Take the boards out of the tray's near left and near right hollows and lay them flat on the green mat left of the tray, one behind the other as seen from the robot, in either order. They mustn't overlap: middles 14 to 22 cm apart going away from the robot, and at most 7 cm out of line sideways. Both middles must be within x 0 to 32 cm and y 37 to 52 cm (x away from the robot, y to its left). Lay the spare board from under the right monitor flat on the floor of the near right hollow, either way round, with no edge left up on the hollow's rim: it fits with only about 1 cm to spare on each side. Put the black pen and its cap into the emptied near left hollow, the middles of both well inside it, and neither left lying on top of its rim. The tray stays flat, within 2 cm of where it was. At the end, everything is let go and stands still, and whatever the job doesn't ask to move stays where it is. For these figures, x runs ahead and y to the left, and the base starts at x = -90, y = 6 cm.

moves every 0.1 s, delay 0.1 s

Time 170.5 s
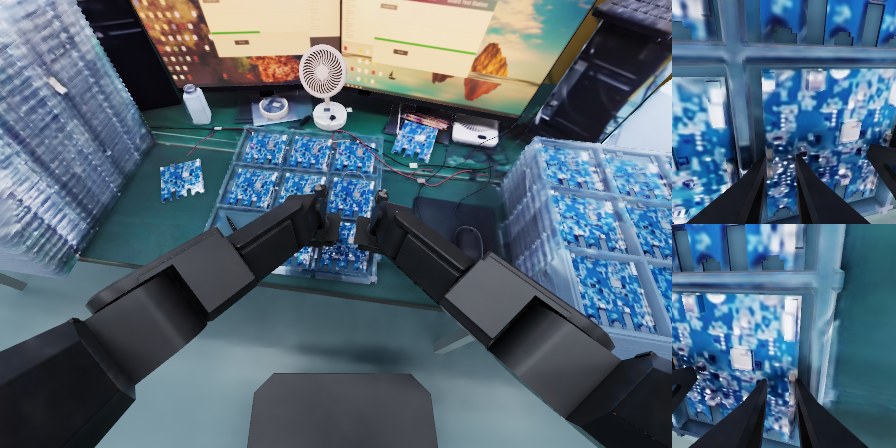C559 R514667329478597513596523487022e568598265 L492667332524597506597477488022e432592277

R490499495 L511500494500502498500
R490499495 L511500494500502498500
R490499495 L511500494500502498500
R490499495 L511500494500502498500
R490499495 L511500494500502498500
R490499495 L511500494500502498500
R490499495 L511500494500502498500
R490499495 L511500494500502498500
R490499495 L511500494500502498500
R490499495 L511500494500502498500
R490499495 L511500494500502498500
R490499495 L511500494500502498500
R490498496 L511499494500502498500
R490496496 L511498495500502498500
R490495497 L511496496500502498500
R491494498 L511494496500502498500
R491492500 L511492498501502498500
R491490501 L512491500501503498500
R491487502 L512488501501503497500
R491485505502498502500 L512486503502503497500
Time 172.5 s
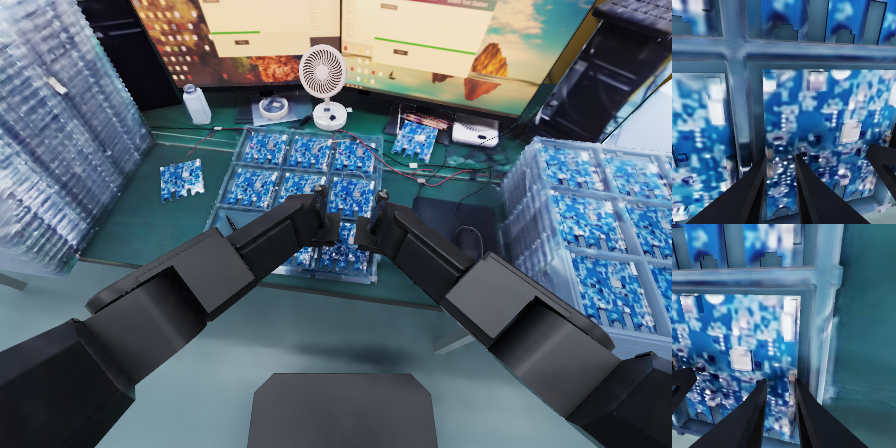C559 R515667328479597512596523486022e568598265 L492667331523597505597477488022e432592277

R490482506503498502500 L511483504502503498500
R490479507503497502500 L510481505502502498500
R489477508504497502500 L511480505503502498500
R489476507504497502500 L511478505503503497500
R489475506504497502500 L510477505503503498500
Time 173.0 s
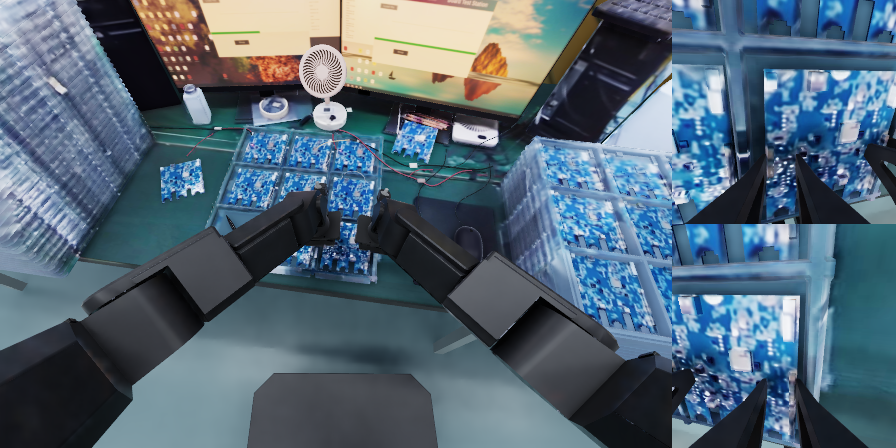C559 R515664327479597510596523485022e569598265 L492663330524597504597477489022e431592277

R489473507504497502500 L510475507504503498500
R489474508504496502500 L511475508504503498500
R488473509505496502500 L510475508504503498500
R488478509505497502500 L511481507505503498500
R488483508505497503500 L510487504504503498500
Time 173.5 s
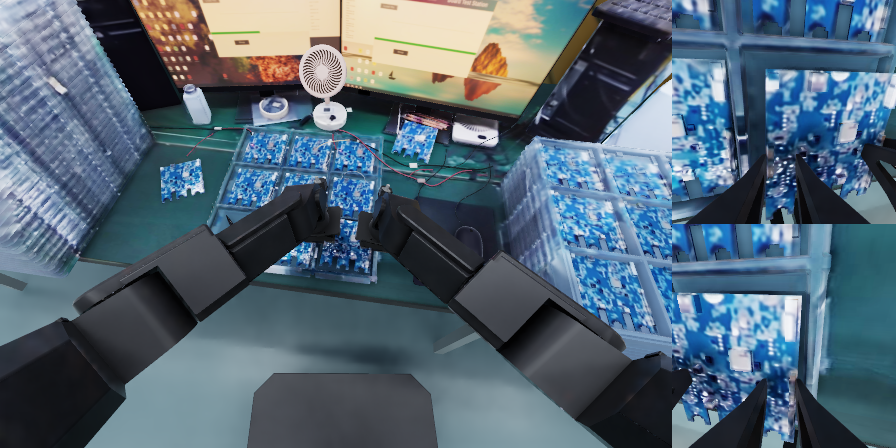C559 R515659327479597509596522485022e571598265 L492658330524597503597476490022e429591277

R488485507505497502500 L510490502503503498500
R489485506504497502500 L510489503503503498500
R488485506504497503500 L510489504503503498500
R488486506504497502500 L510489504503503499500
R488486506504497502500 L510490504503503499500
R489486506504497502500 L510490503503503498500
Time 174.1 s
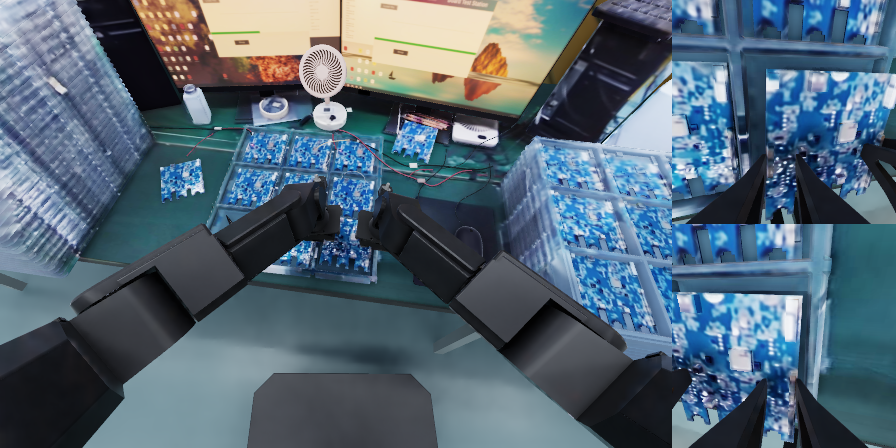C559 R515659327479597510596522485022e571598265 L492658331524597504597476489022e428591277

R489488505503497503500 L510492502502503498500
R489489505503497503500 L509492502502503499500
R489489504502498502500 L510492501502503499500
R489489504502498502500 L510492502502503499500
R489489504502498502500 L509493502502503498500
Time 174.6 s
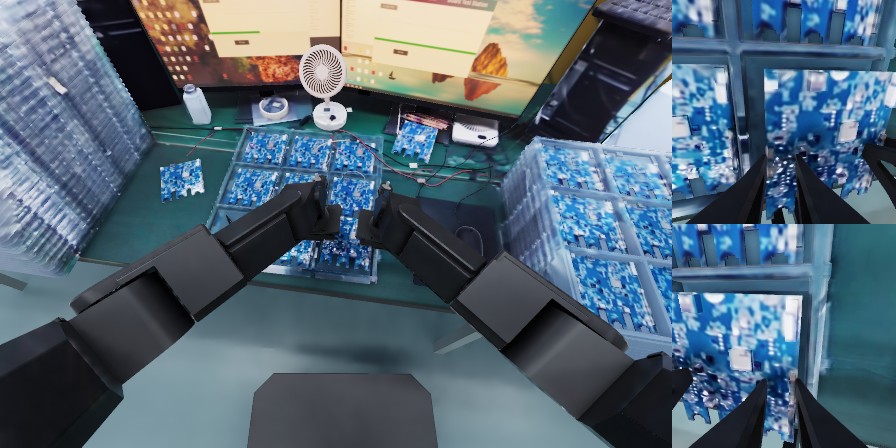C559 R515658327479597511596523486022e571598265 L492657331524597505597477488022e428591277

R489490504502498502500 L509493502502502498500
R489490505503497502500 L509493501
R489490505502497502500 L509493501
R490490504502498502500 L509494501
R490490505502498502500 L510494501
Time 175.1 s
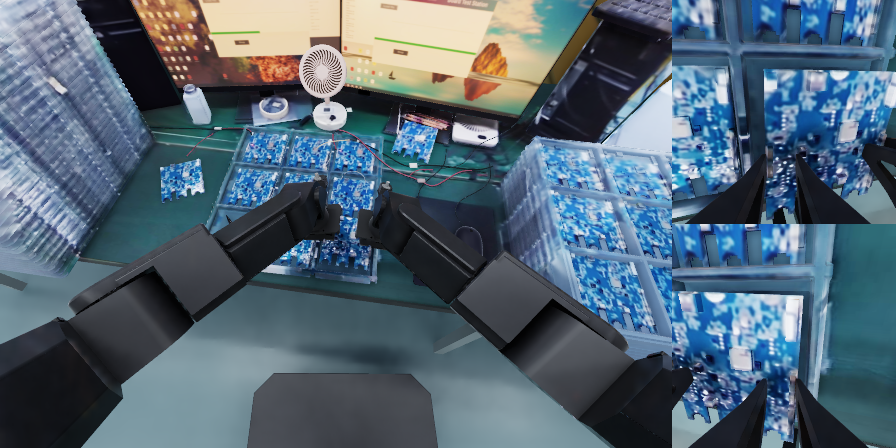C559 R515658327479597511596523486022e570598265 L492657331524597505596477488022e427591277

R490490504502498502500 L510494501
R490490505502498502500 L510494501
R490490505502498502500 L510494501
R490490505502498502500 L510494501
R490491505502498502500 L510494501
R490490505502498502500 L510494501 B502504505
R490491504502498502500 L510494501 B505508511
R490491505502498502500 L510494501 B508512516
R490491504502498502500 L510494501 B510515518
R490491504502498502500 L510494501 B512517520
R490491504502498502500 L509494501 B512517520
R490491504502498502500 L510494501 B512517520
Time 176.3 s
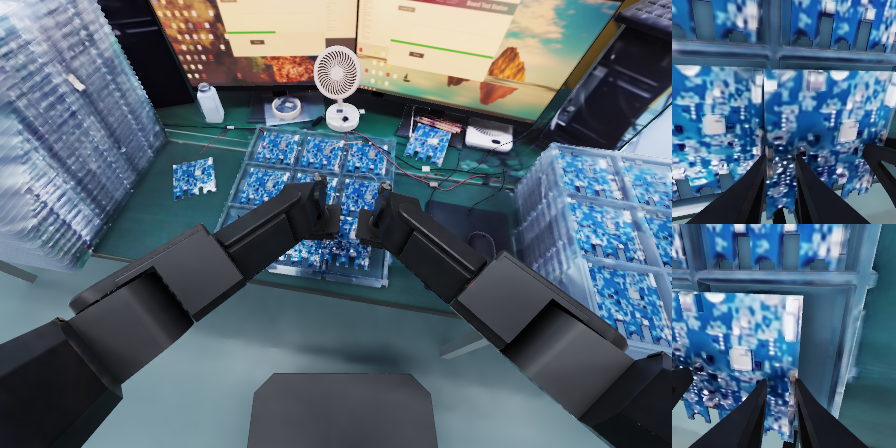C559 R515658327479597511596523486022e571598265 L492657331524597505596477488022e428591277

R490491504502498502500 L510494501 B512517520
R490491504502498502500 L510494501 B512517520
R490491504502498502500 L510494501 B512517519
R490491504502498502500 L510494501 B512517519
R490491504502498502500 L509494501 B512517519
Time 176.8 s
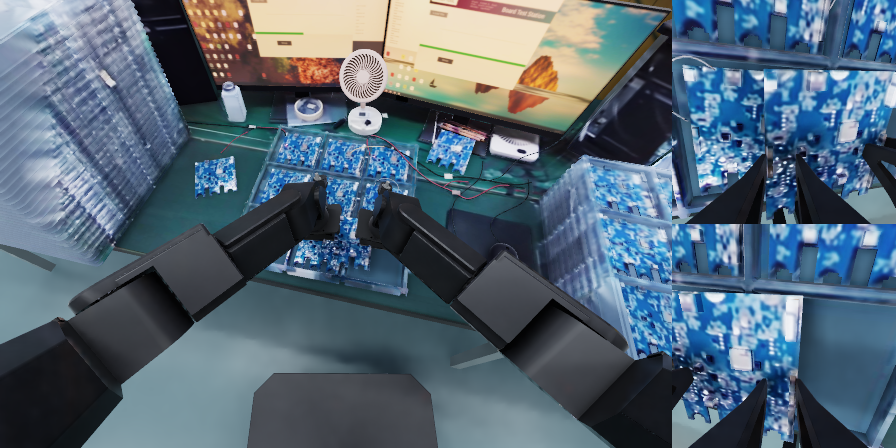C559 R515658327479597511596523486022e571598265 L492657331524597505596477488022e428591277

R490491503502498502500 L510494501 B513517520
R490491503502498502500 L510494501 B513517520
R490491504502498502500 L510494501 B513517520
R490491503501498502500 L510494501 B512517520
R490491503502498502500 L510494501 B512517519
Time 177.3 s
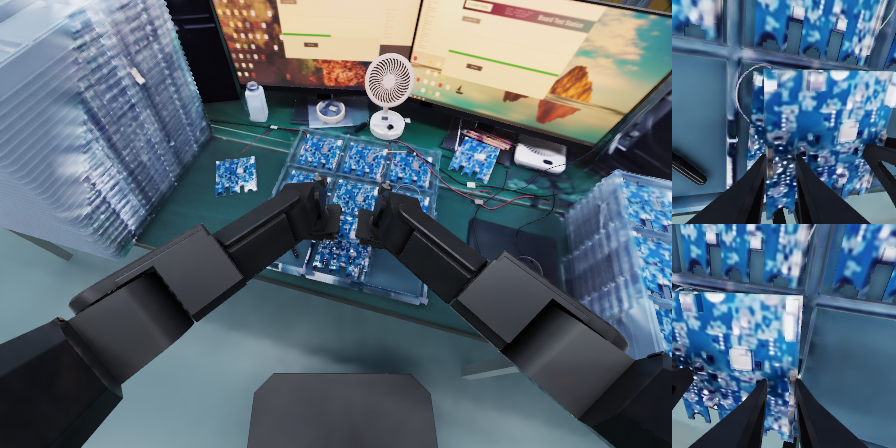C559 R515658327479597511596523486022e571598265 L492657331524597505596477488022e428591277

R490491504502498502500 L510494501 B512517519
R490491504502498502500 L510494501 B512517519
R490491504502498502500 L510494501 B512517520
R490491503502498502500 L510494501 B512517520
R490491504502498502500 L510494501 B512517520
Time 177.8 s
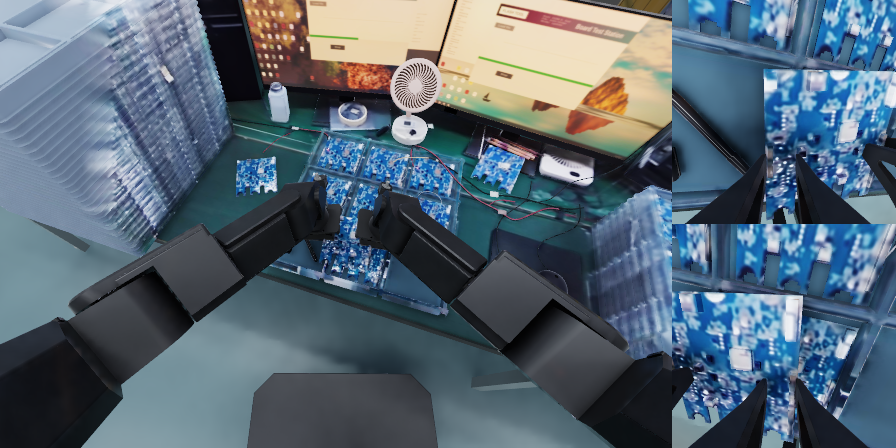C559 R515658327479597511596523486022e571598265 L492657331524597505596477488022e428591277

R490491503502498502500 L510494501 B513517520
R490491503502498502500 L510494501 B513517519
R490491503502498502500 L510494501 B513516520
R490491503501498502500 L510494501 B513516520
R490491503501498502500 L510494501 B512516520
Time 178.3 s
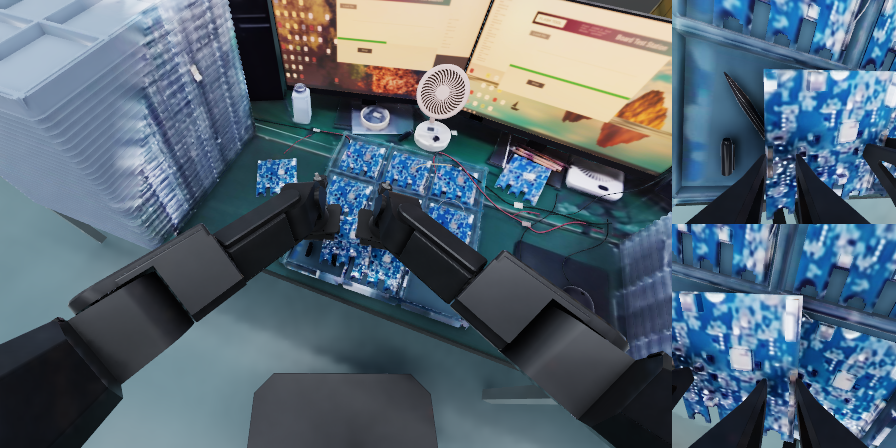C559 R515658327479597511596523486022e571598265 L492657331524597505596477488022e428591277

R490491504502498502500 L510494501 B512517520
R490491504502498502500 L510494501 B512517519
R490491504502498502500 L510494501 B512517519
R490491504502498502500 L510494501 B513517519
R490491504502498502500 L510494501 B513517520
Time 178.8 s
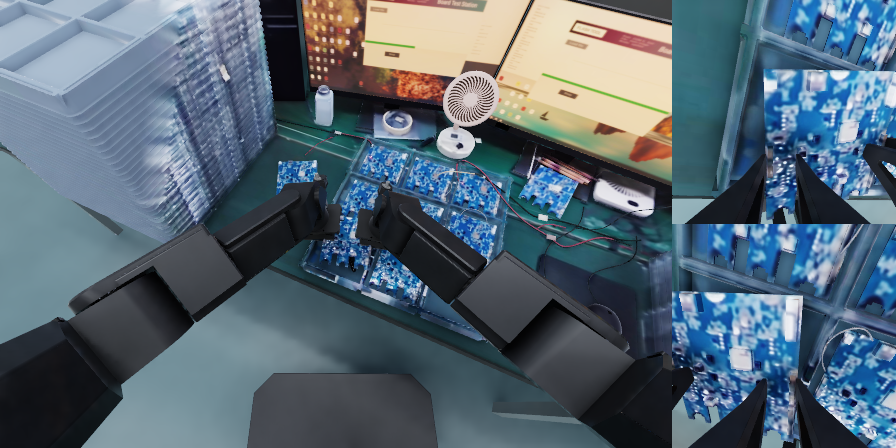C559 R515658327479597511596523486022e571598265 L492657331524597505596477488022e428591277

R490491504502498502500 L510494501 B513516520
R490491504502498502500 L510494501 B513516520
R490491504502498502500 L509494501 B512516520
R490491504502498502500 L509494501 B512517520
R490491504502498502500 L510494501 B512517520
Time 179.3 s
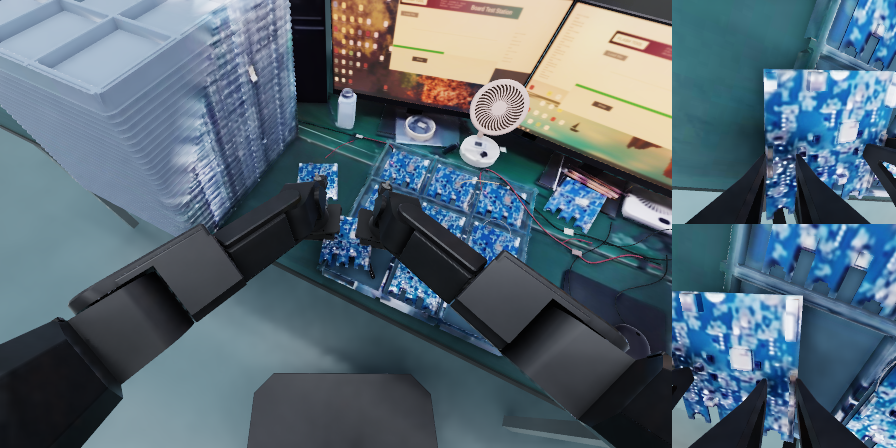C559 R515658327479597511596523486022e571598265 L492657331524597505596477488022e428591277

R489491504502498502500 L510494501 B512517520
R490491503502498502500 L510494501 B513517520
R489491503501498502500 L510494501 B513516519
R490491503501498502500 L510494501 B513516519
R490491504502498502500 L510494501 B512516519
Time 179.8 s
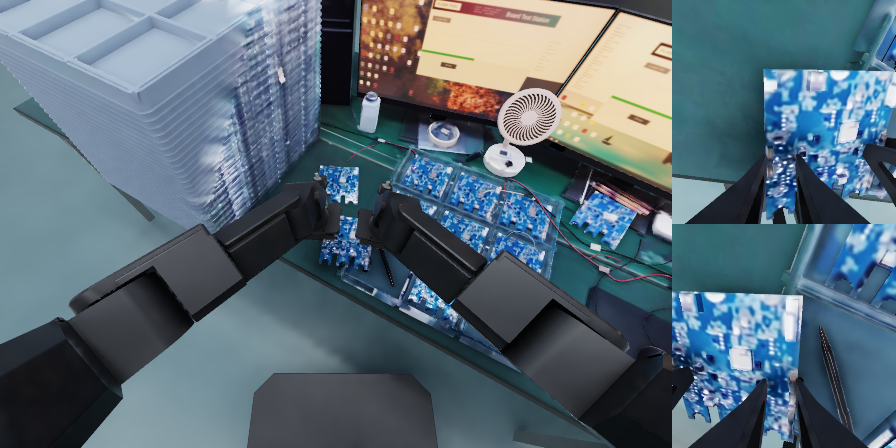C559 R515658327479597511596523486022e571598265 L492657331524597505596477488022e428591277

R490491504502498502500 L510494501 B512516519
R490491504502498502500 L510494501 B512517520
R490491504502498502500 L510494501 B512517520
R490491504502498502500 L510494501 B513517520
R490491504502498502500 L510494501 B513516520
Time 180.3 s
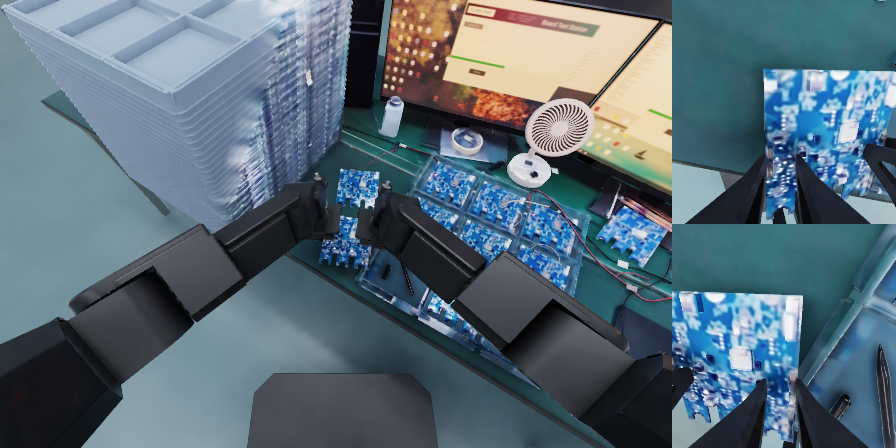C559 R515658327479597511596523486022e572598264 L492657331524597505596477488022e428591277

R490491504502498502500 L510494501 B510512514
R490491504502498502500 L510494501 B507508508
R490491504502498502500 L510494501 B504504504
R489491504502498502500 L510494501
R490491503502498502500 L510494501
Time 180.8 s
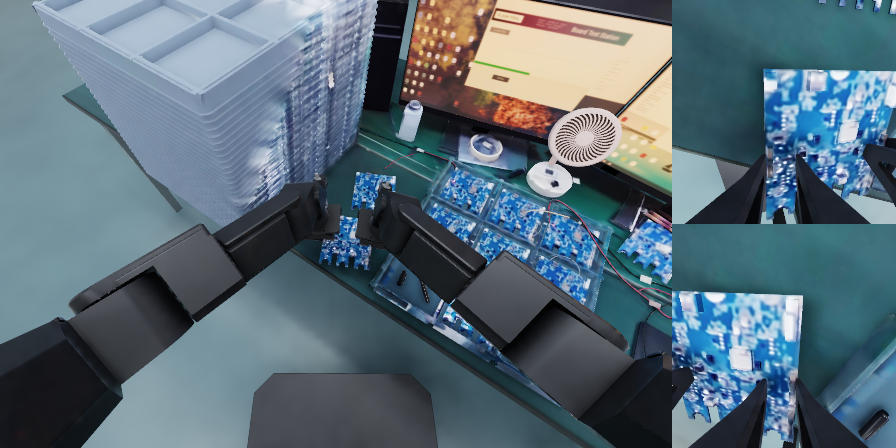C559 R515658327479597511596523486022e571598265 L492657331524597505596477488022e428591277

R490491503501498502500 L510494501
R490491503501498502500 L510494501
R485495511502498502500 L505498507501502498500
R481499517502499502500 L501502514501503498500
R475505521 L495508520
R473507521 L493511521
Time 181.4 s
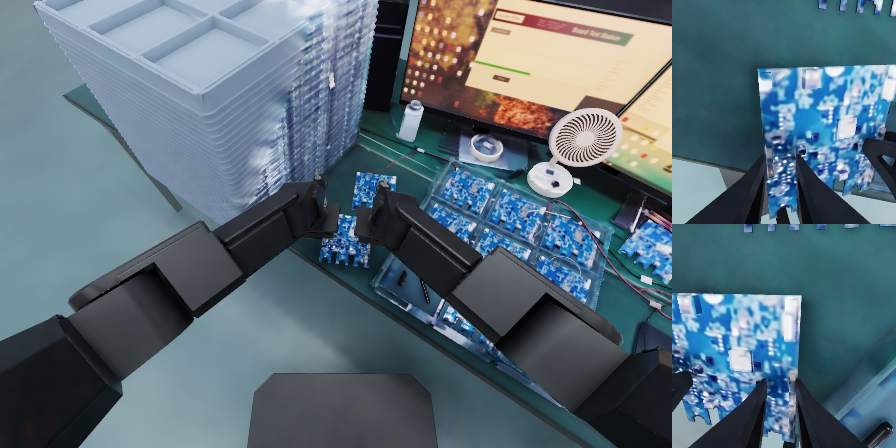C559 R513660331479597513597523487022e569597267 L490659335525597506596476484022e428590278

R479505516 L498510515
R487507509 L507510508
R491508505 L512508505
R492508503 L513507502
R491503503 L511503503
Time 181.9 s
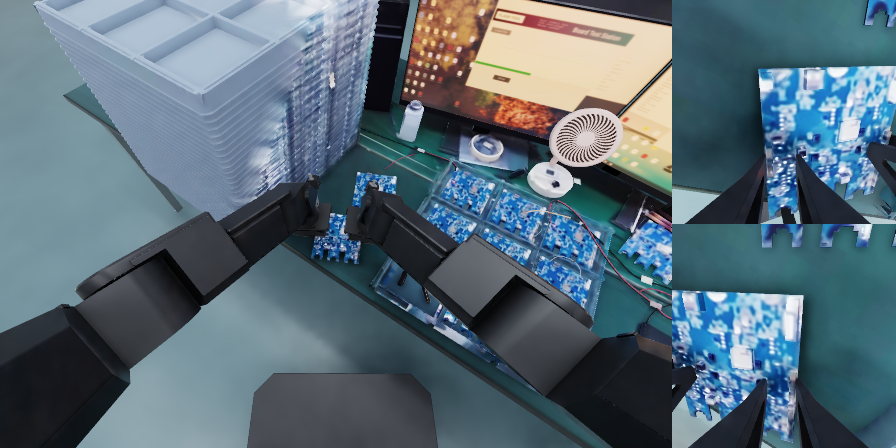C559 R509667334479597512597523488022e562596271 L487667338524597505596477485022e430589280

R491501503 L511502503
R491500504 L511502503
R490499504 L511501503
R490499504 L511500503
R490499505 L511501503
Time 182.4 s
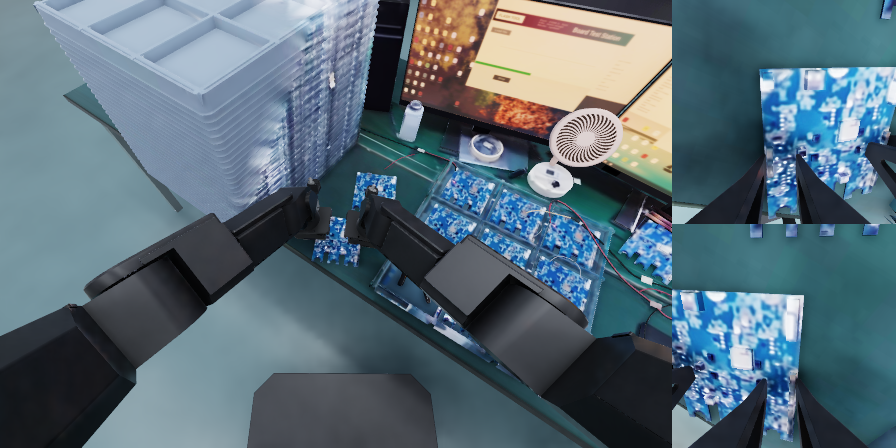C559 R509669334479597512597523488022e561596271 L487669338524597505596477485022e432589281

R491500504 L511500503
R490501502 L511501502
R491500501 L512500500
R491500501 L513500500
R491500501 L513499500
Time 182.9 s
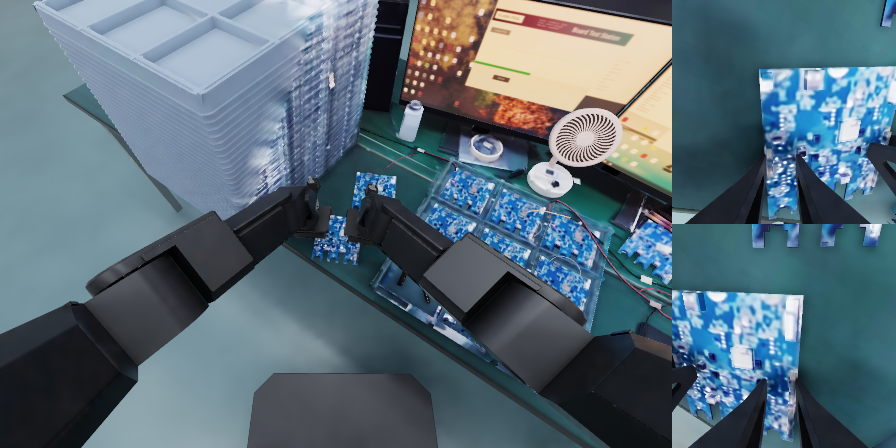C559 R509669335478597512596524488022e561596271 L487669339524597506596477485022e432588281

R491500500 L513499500
R491500500 L513499500
R491500500 L513499500
R491500500 L513499500
R491500500 L513499500
R491500500 L513499500
R491500500 L513499500
R491500500 L513499500
R491500500 L513499500
R491500500 L513499500
R491500500 L513499500
R491500500 L513499500
R496500499500500501510 L509499500500501498510
R501501499500500502510 L505500500500501498510
R506501499500501501506 L500501501500500499505
R513502500 L494502502
R515503499 L491503502
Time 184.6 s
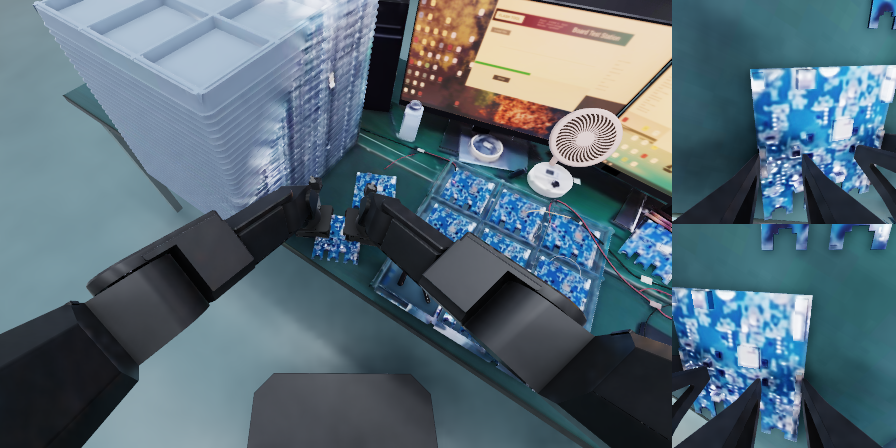C559 R509669336476596513596525489032e561596271 L488669339526596506595475482032e433588281

R516504498 L488503502
R515503498 L485503502
R516503499 L484503503
R516502499 L486501503
R516502499 L486500503
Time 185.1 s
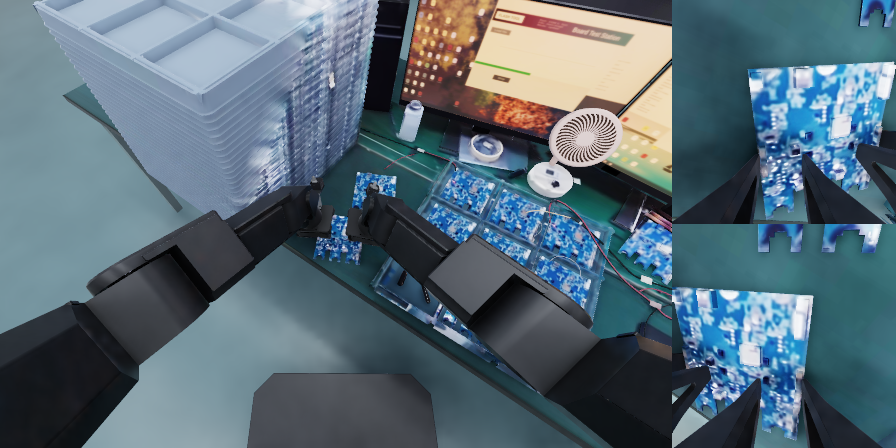C559 R510668336475596514596526490032e563596271 L489669339528596505595474481032e432588281

R517500498 L484497503
R518498498 L482495503
R518495499 L482490505
R518492500 L483488504
R516487500 L485483504
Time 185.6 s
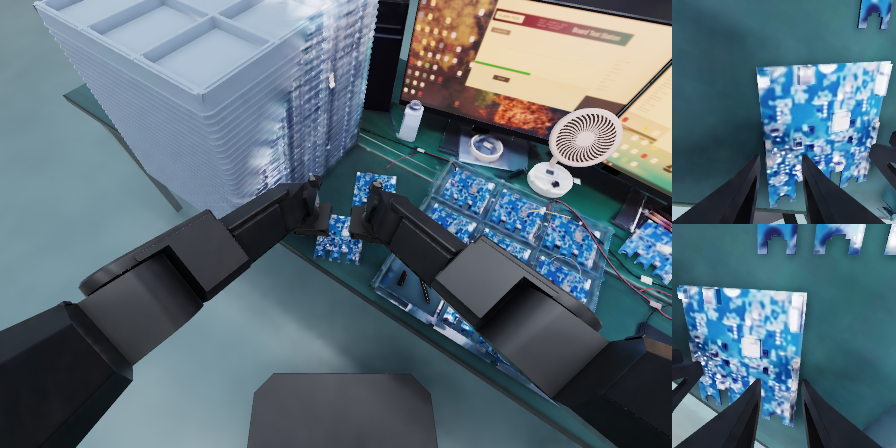C559 R511664335474596513596527489032e566596270 L487665339527596505595474482032e430588281

R515483500 L486480504
R516488501503500499500 L493484504503498500500
R518494502506499499500 L498490504506497500500
R525498499508498498500 L506492499509496499500
R528496499511497498500 L509494495511495499500
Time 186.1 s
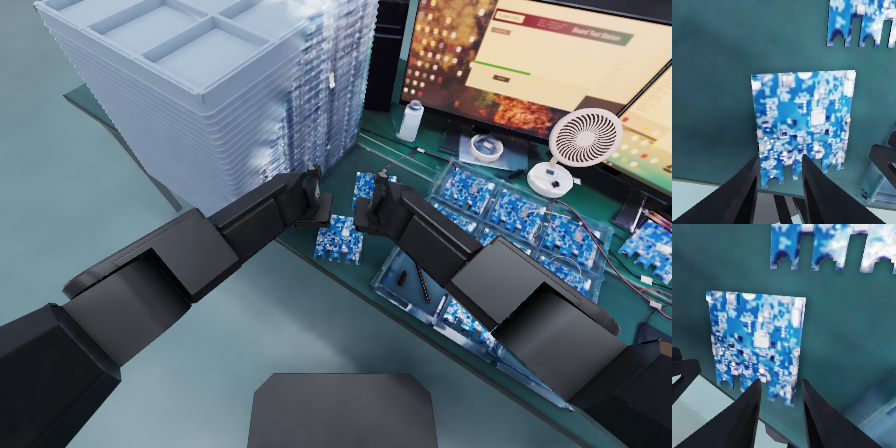C559 R514657336473594519596529494032e572596267 L490657340528595513595474483032e427589279

R529492501513497499500 L515492492511496498500
R527492501512497499500 L516490494511496498500
R524494501509499499500 L511491498509496498500e505512485
R523495502507499499500 L512493497507497498500
R521496502506499498500 L511495497506497498500
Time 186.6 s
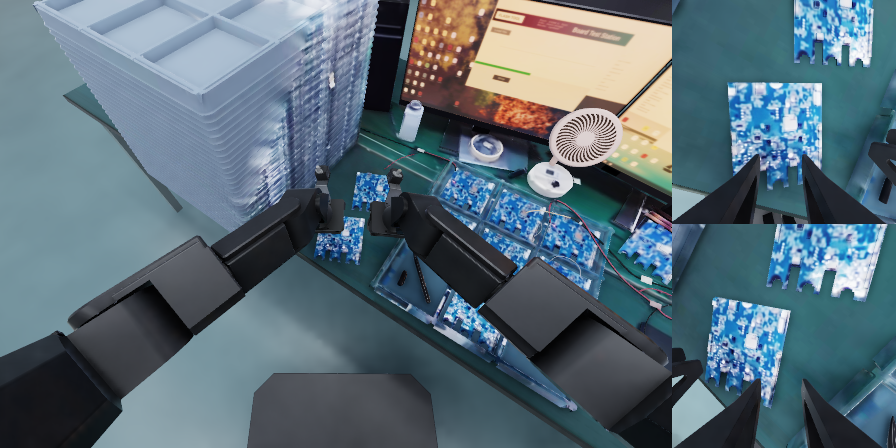C559 R520652336470589535595530507032e581597261 L497653338530590532595474484032e428594272

R522497502505500498500 L507496498505498499500
R520499501504500498500 L503497499504497500500
R518501500503501498500 L501499499503498501500
R518501500503501498500 L502500498503498500500
R518501501503501498500 L502500499503498500500
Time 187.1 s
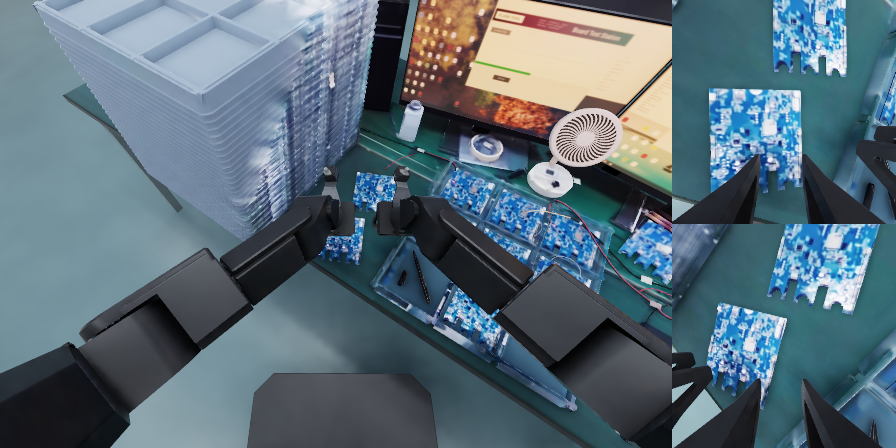C559 R522650337468585541595529512032e585596258 L502651337532586540595473483032e430596269

R520501501503501498500 L503501497503498500500
R519501501503501498500 L501501499503498501500
R518502500501502498500 L499502498
R515503500500502498500 L496502500
R514503501500502498500 L495502500
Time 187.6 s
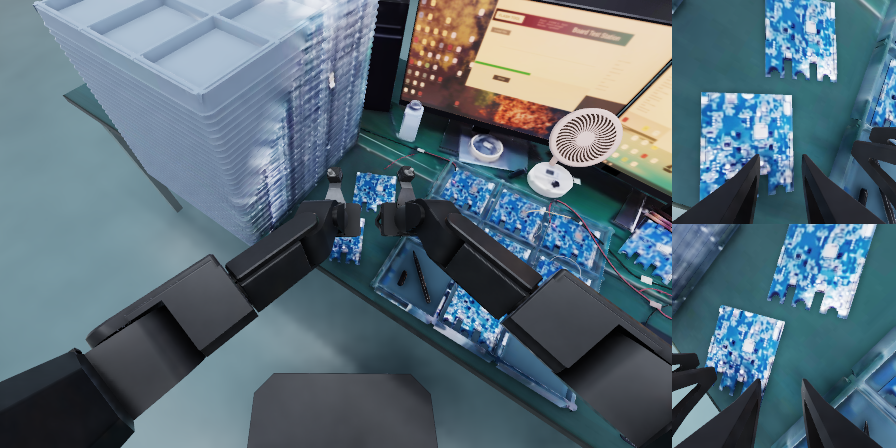C559 R524649337468584544595529514032e587596256 L504650337532584543595472483032e432598268

R515503501500502497500 L494503500
R515504501500502497500 L494503500
R511503500 L494503500
R506502500 L495503500
R502501500 L496503500
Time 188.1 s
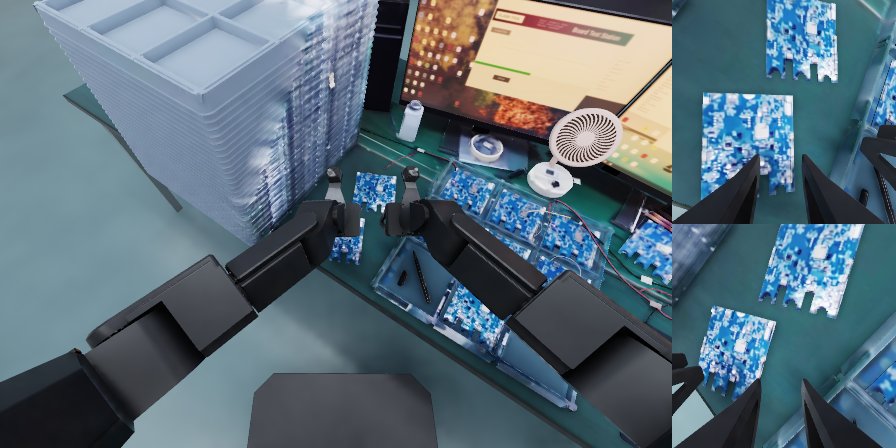C559 R527650337470584545595528513032e588596256 L504650337531584543595473484032e432598268

R502501500 L496503500
L496503500
L498502500
hold
B505498494
B509497488
B512495483
B514494481
B515493480
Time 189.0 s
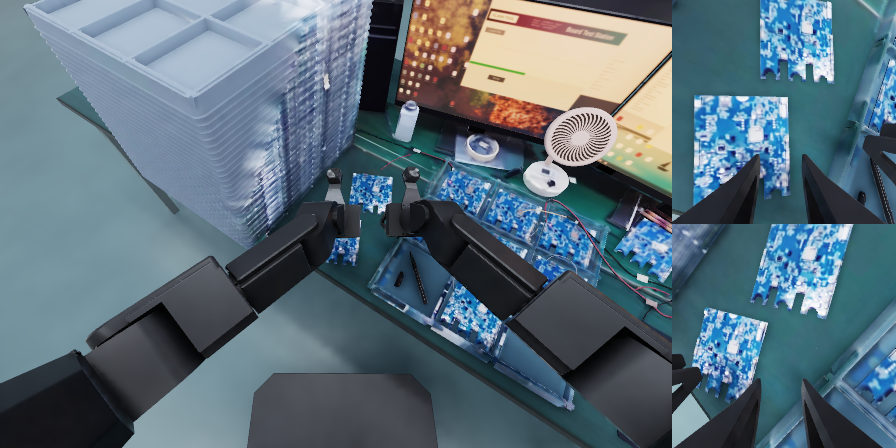C559 R527650337470584545595527513032e588596256 L504650336531585543595473484032e432598268

B515494480
B515494480
B515494480
B515494480
B515494480
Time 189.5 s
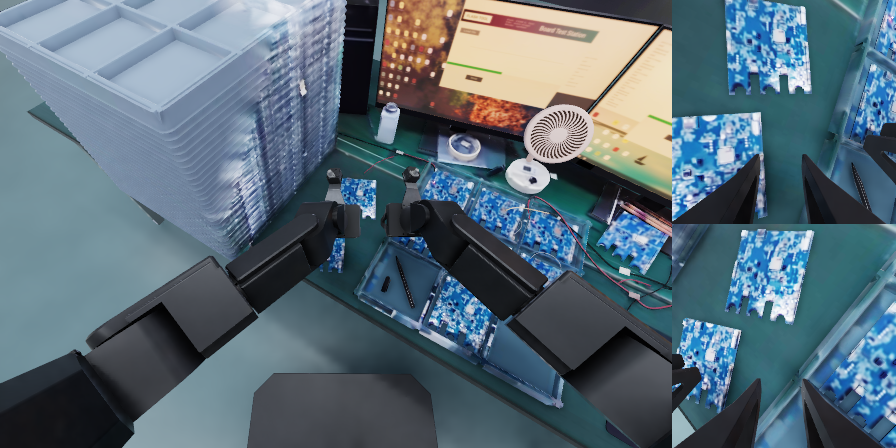C559 R527650337470584545595527513032e588596256 L504650336531585543595473484032e432598268

B515494480
B514494480
B514494480
B514494480
B514494480
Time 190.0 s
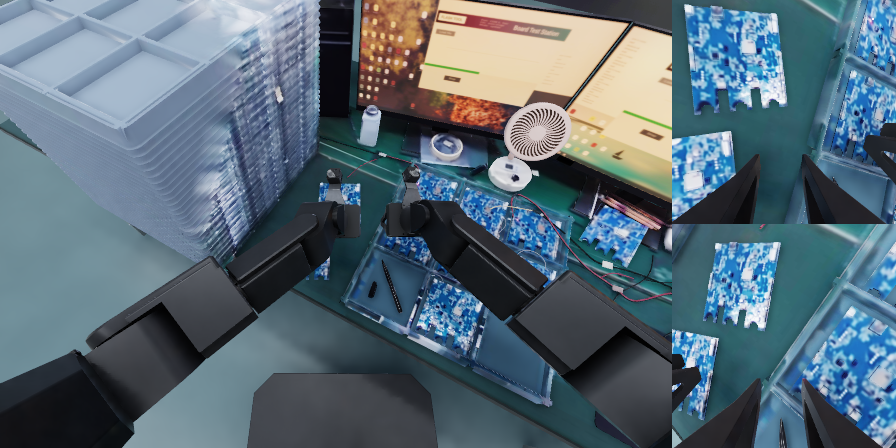C559 R527650337470584545595527513032e588596256 L504650336531585543595473484032e432598268

B515494480
B515493480
B515493480
B515493480
B514493480
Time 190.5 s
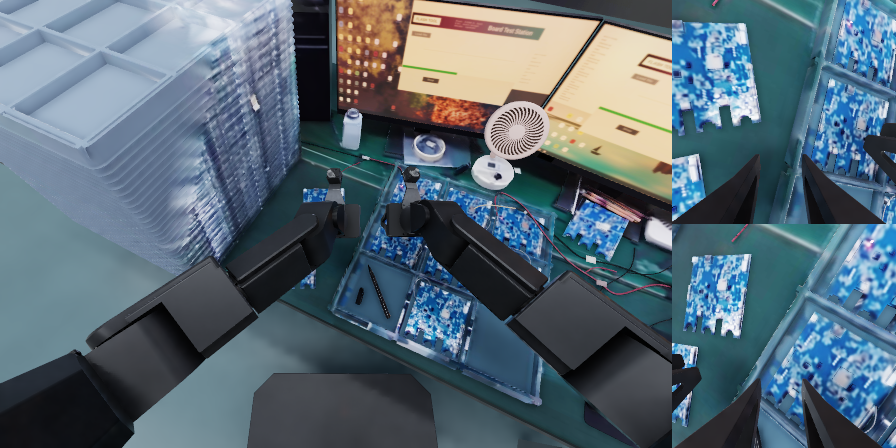C559 R527650337470584545595527513032e588596256 L504650337531585543595473484032e432598268

B514493480
B514493480
B514493480
B514492480
B514492480
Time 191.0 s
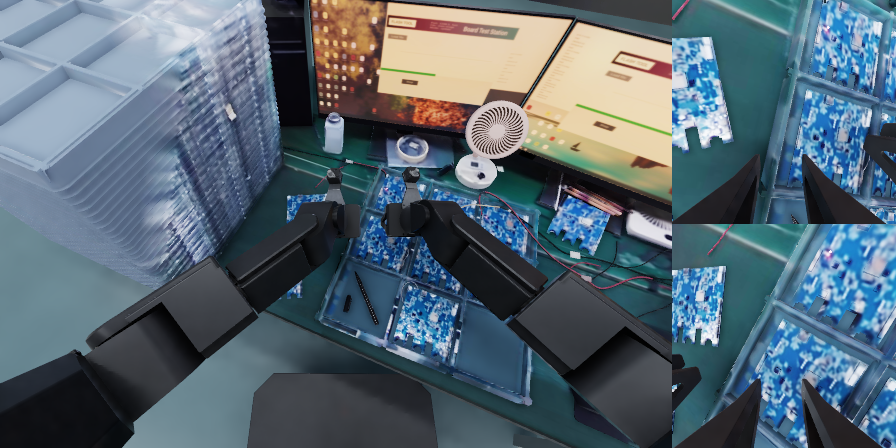C559 R527650337470584545595527513032e588596256 L504650337531585543595473484032e432598268

B514492480
B514492480
B514492480
B514492480
B513492480
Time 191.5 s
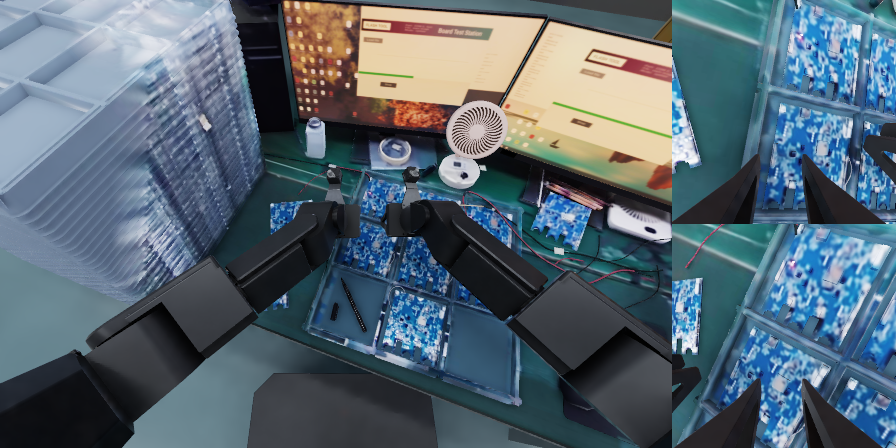C559 R527650337470584545595527513032e588596256 L504650337531585543595473484032e432598268

B513492480
B513492480
B514492480
B514492480
B514492480
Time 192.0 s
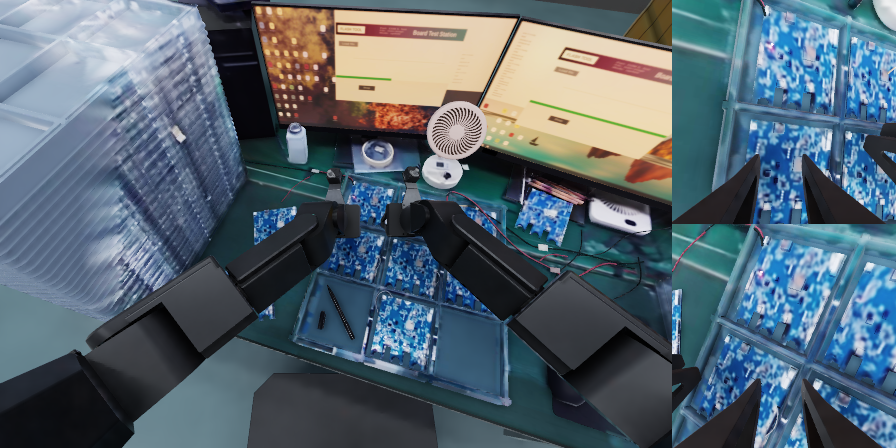C559 R527650337470584545595527513032e588596256 L504650337531585543595473484032e432598268

B514492480
B514492480
B514492480
B514492480
B514492480
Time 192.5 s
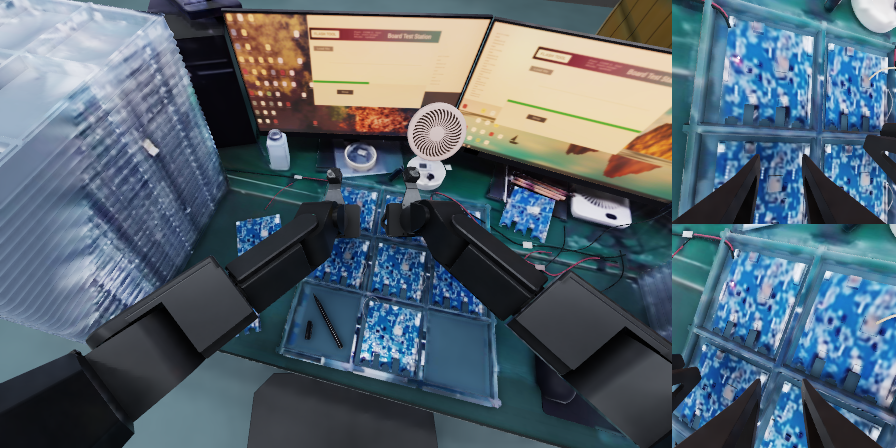C559 R527650337470584545595527513032e588596256 L504650337531585543595473484032e432598268

B514493480
B514493480
B514493480
B514492480
B514492480
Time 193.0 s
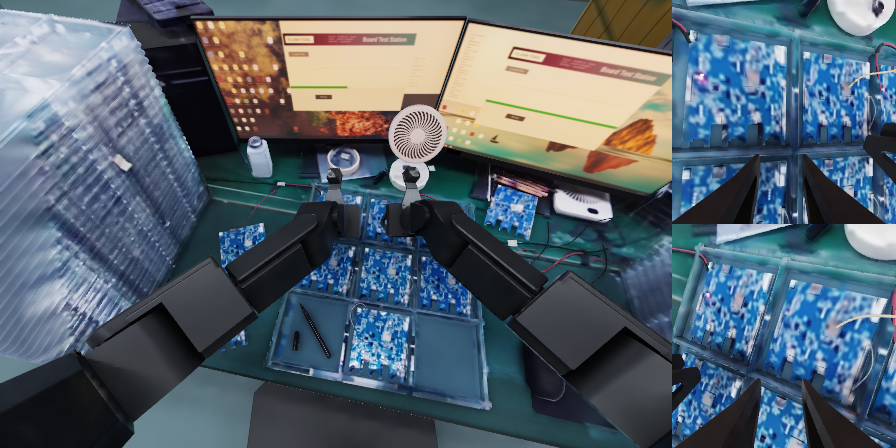C559 R527650337470584545595527513032e588596256 L504650337531585543595473484032e432598268

B514492480
B514492480
B514492480
B514492480
B514492480
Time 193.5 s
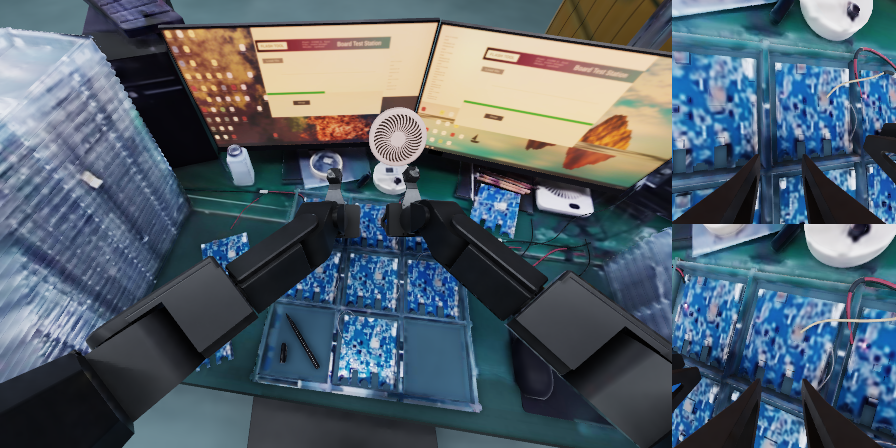C559 R527650337470584545595527513032e588596256 L504650337531585543595473484032e432598268

B514492480
B514492480
B514493480
B514493480
B514493480
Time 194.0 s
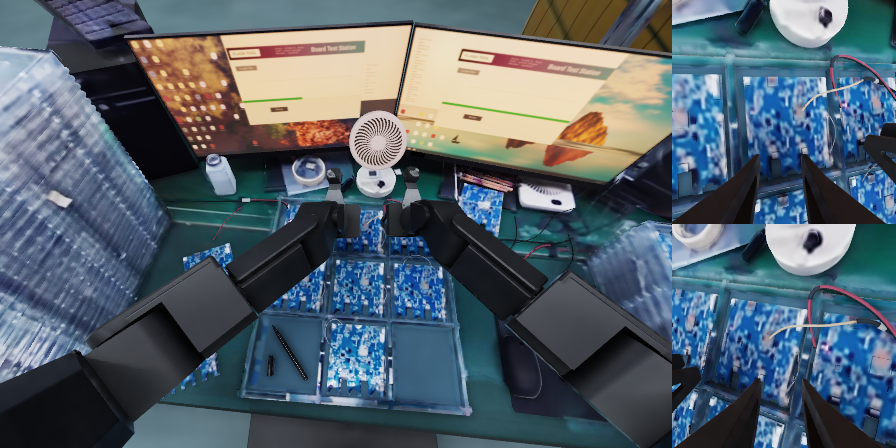C559 R527650337470584545595527513032e588596256 L504650337531585543595473484032e432598268

B515492480
B515492480
B515492480
B515492480
B514492480
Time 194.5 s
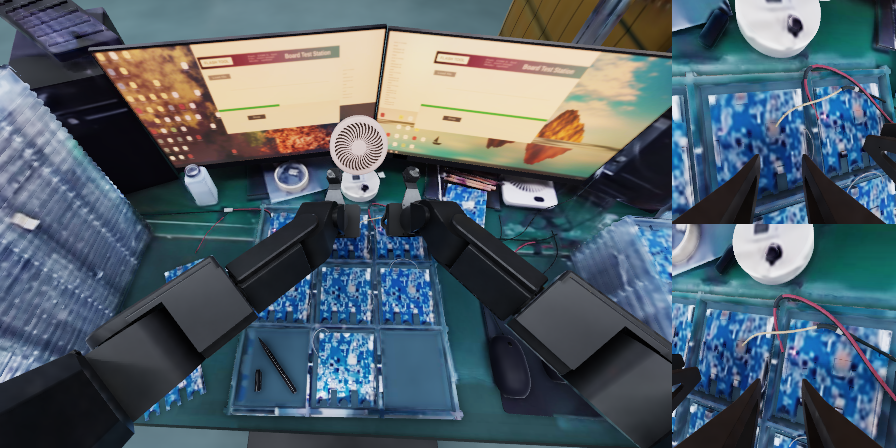C559 R527650337470584545595527513032e588596256 L504650337531585543595473484032e432598268

B514493480
B514493480
B514493480
B514493480
B514492480
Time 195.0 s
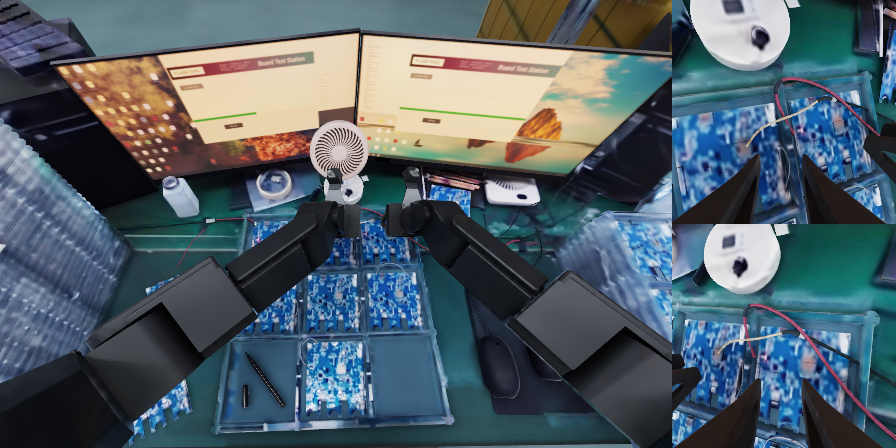C559 R527650337470584545595527513032e588596256 L504650337531585543595473484032e432598268

B514492480
B514492480
B515492480
B515493480
B515493480
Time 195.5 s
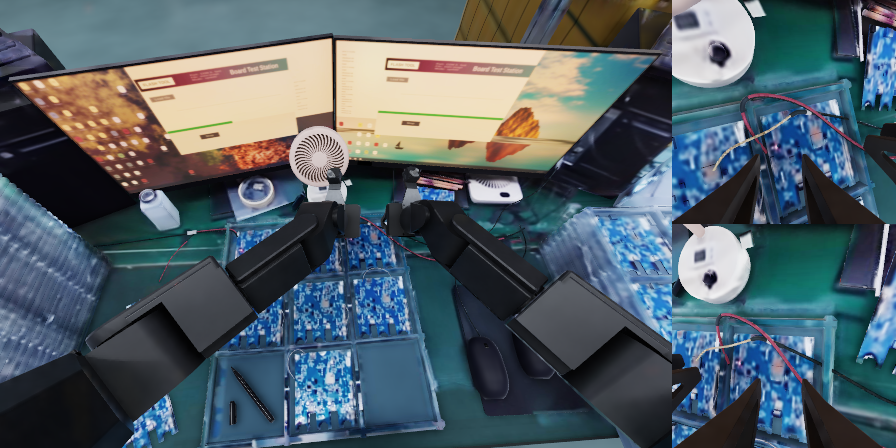C559 R527650337470584545595527513032e588596256 L504650337531585543595473484032e432598268

B514493480
B514493480
B514493480
B514493480
B515492480
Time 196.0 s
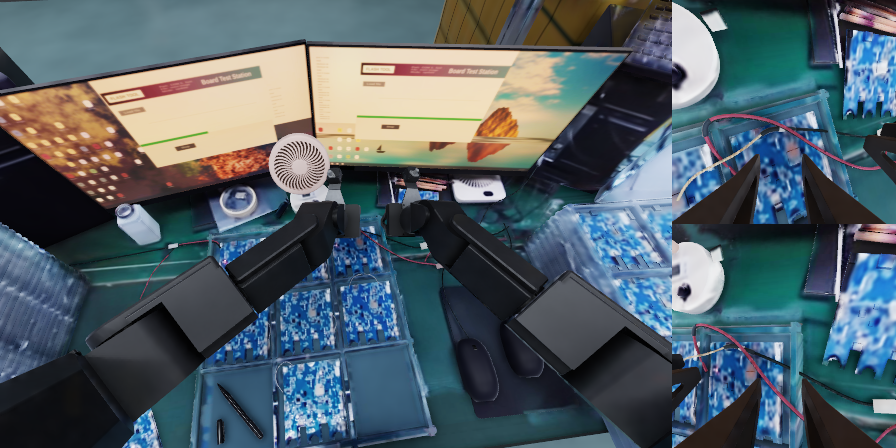C559 R527650337470584545595527513032e588596256 L504650337531585543595473484032e432598268

B515492480
B515492480
B515493480
B514493480
B514493480
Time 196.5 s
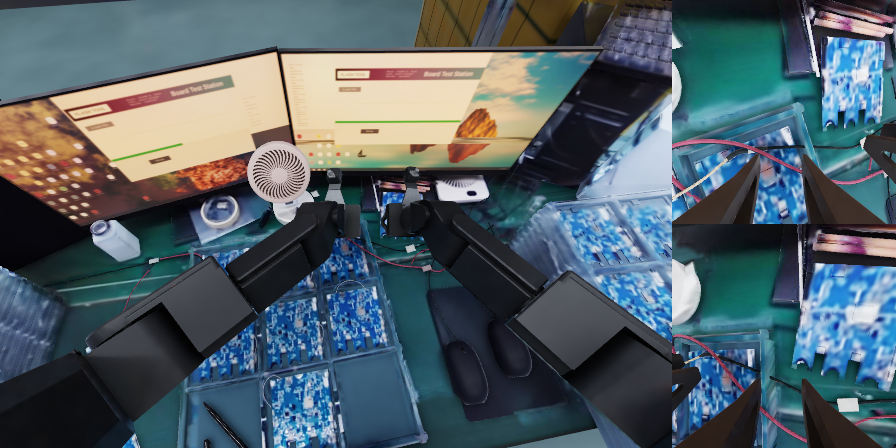C559 R527650337470584545595527513032e588596256 L504650337531585543595473484032e432598268

B514493480
B514493480
B515493480
B515493480
B515493480
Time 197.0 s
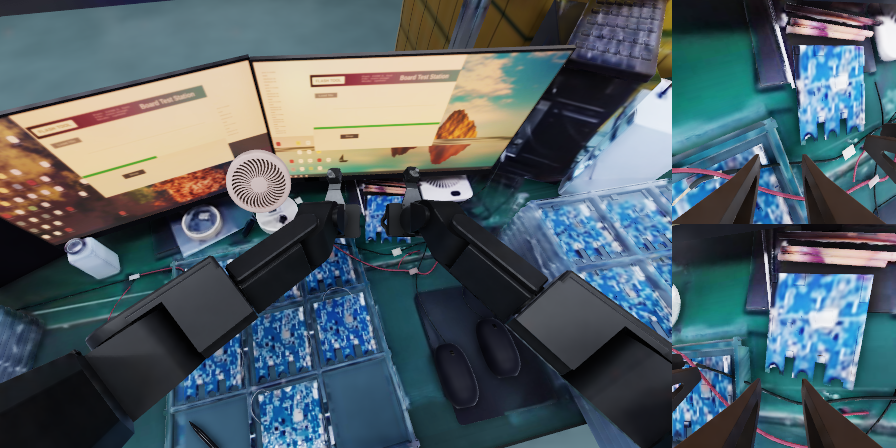C559 R527650337470584545595527513032e588596256 L504650337531585543595473484032e432598268

B515493480
B514493480
B514493480
B514493480
B511494486
